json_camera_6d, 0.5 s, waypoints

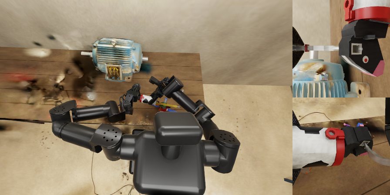R 26 27 1049, -56 52 65, 23 -66 72, 64. L -67 -94 980, 23 -63 74, -97 -22 11, 8. Camera 1179, 0 -29 -96
{"right": {"position": [0.026, 0.027, 1.049], "rotation": [-0.799, -0.548, -0.249, 0.226, -0.656, 0.720], "gripper": 0.064}, "left": {"position": [-0.067, -0.094, 0.980], "rotation": [-0.095, 0.741, 0.665, -0.970, -0.221, 0.107], "gripper": 0.008}}

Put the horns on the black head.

{"right": {"position": [0.026, 0.027, 1.049], "rotation": [-0.799, -0.548, -0.248, 0.227, -0.656, 0.720], "gripper": 0.024}, "left": {"position": [-0.070, -0.086, 0.982], "rotation": [-0.101, 0.764, 0.637, -0.970, -0.217, 0.107], "gripper": 0.000}}
